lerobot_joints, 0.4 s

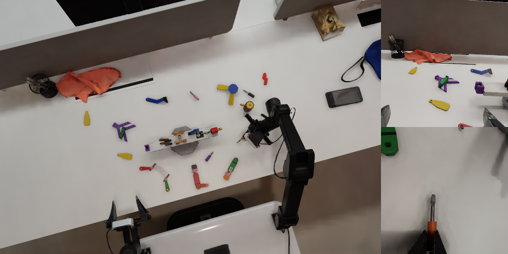R joints -11 131 96 -71 -40 -139, 385 -258 20, -12 67 -73, 86 44 27, 8. L joints -2 2 1 1 0 -3, 247 292 174, 100 -5 -2, -4 -100 5, 88. Camera 277 27 1353, 16 -4 -99, -26 -97 0
{"right_j1.pos": -10.7, "right_j2.pos": 130.7, "right_j3.pos": 95.8, "right_j4.pos": -70.9, "right_j5.pos": -40.4, "right_j6.pos": -139.3, "right_grip.pos": 9, "left_j1.pos": -2.5, "left_j2.pos": 1.8, "left_j3.pos": 1.4, "left_j4.pos": 1.0, "left_j5.pos": 0.2, "left_j6.pos": -2.5, "left_grip.pos": 100}

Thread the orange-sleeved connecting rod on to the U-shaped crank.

{"right_j1.pos": -10.8, "right_j2.pos": 128.0, "right_j3.pos": 98.5, "right_j4.pos": -76.2, "right_j5.pos": -40.4, "right_j6.pos": -139.4, "right_grip.pos": 0, "left_j1.pos": -2.5, "left_j2.pos": 1.8, "left_j3.pos": 1.4, "left_j4.pos": 1.0, "left_j5.pos": 0.2, "left_j6.pos": -2.5, "left_grip.pos": 100}
